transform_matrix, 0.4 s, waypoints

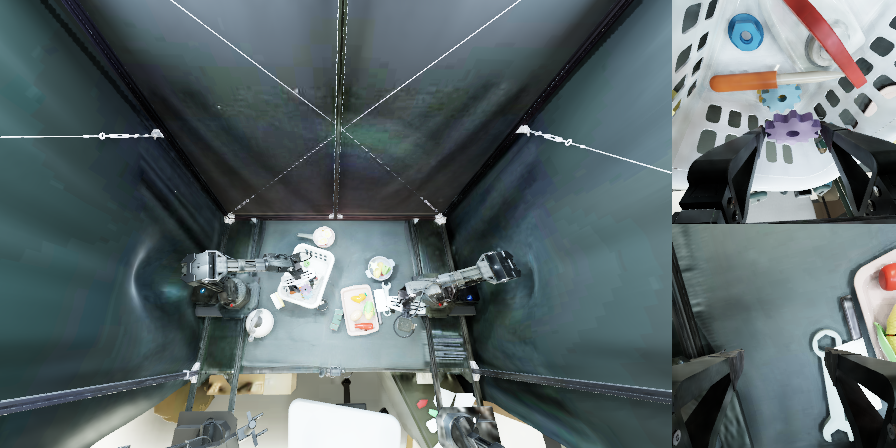R -98 -280 130, -28 -6 -96, 23 97 -12, 56. L 18 143 93, -19 -20 -96, 25 -96 15, 51. Camera -231 25 1269, 44 -2 -90, -1 -100 2
right matrix: -0.932 0.227 -0.281 -0.098 0.253 0.966 -0.057 -0.280 0.258 -0.124 -0.958 0.130; gripper: 0.056
left matrix: 0.949 0.253 -0.188 0.018 0.214 -0.955 -0.204 0.143 -0.231 0.154 -0.961 0.093; gripper: 0.051

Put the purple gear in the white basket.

right matrix: -0.932 0.228 -0.282 -0.098 0.253 0.966 -0.056 -0.280 0.259 -0.124 -0.958 0.131
left matrix: 0.957 0.214 -0.197 0.012 0.180 -0.968 -0.176 0.139 -0.228 0.133 -0.965 0.066; gripper: 0.010
